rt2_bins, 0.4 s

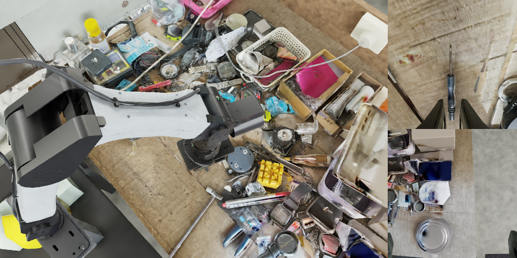R 271 -316 313, 46 1 -89, -1 -100 -2, 98. L 327 137 22, -2 0 -100, 93 -37 -2, 15. Camera 151 -11 759, 27 27 -92, 70 -71 0

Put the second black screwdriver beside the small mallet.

0 128 128 128 128 128 128 0 128 128 126 128 128 128 215
